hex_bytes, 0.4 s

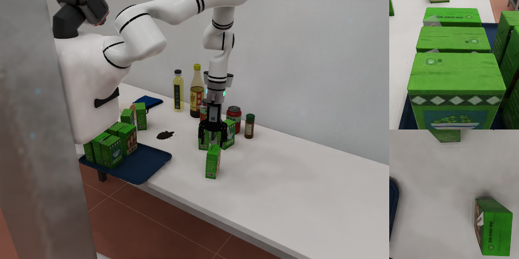R 58 636 1009, -4 99 -15, 96 0 -27, 55. L -365 773 1180, 63 69 -35, -49 0 -87, 0. Camera 788, 0 51 86, 100 0 0

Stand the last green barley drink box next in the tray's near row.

86B8088438017F97FC177800800800800800800FFF
